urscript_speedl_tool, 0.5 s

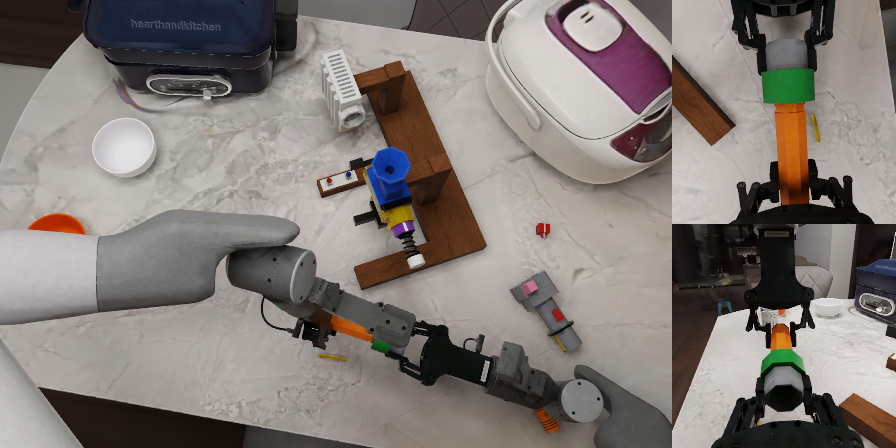R 95 823 79, -95 -2 31, 31 0 95, 33. L -7 816 113, 26 96 -9, -32 0 -95, 26. Camera 949, 0 95 31, 100 0 0

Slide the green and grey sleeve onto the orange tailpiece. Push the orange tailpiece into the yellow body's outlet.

speedl(in_tool([-0.002, 0.000, 0.013, 0.00, 0.00, 0.00]), a=5) # right
rq_move(255) # right
speedl(in_tool([-0.002, 0.000, 0.001, 0.00, 0.00, 0.00]), a=5) # left
rq_move(255) # left
